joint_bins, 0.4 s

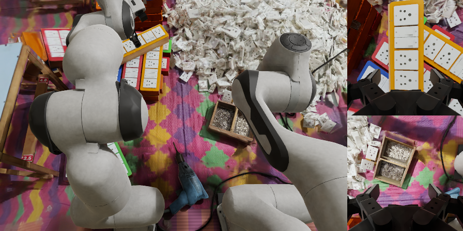R joints -1 -41 -1 -154 1 112 44, 324 -212 299, -2 2 -100, -100 1 2, 85. L joints 1 14 1 -111 -10 137 24, 662 216 249, 23 -10 -97, -86 -49 -16, 85. Camera -29 55 1074, 38 0 -93, -1 -100 0

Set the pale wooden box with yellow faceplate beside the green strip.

128 128 128 128 128 128 128 255 128 133 128 126 127 135 130 255
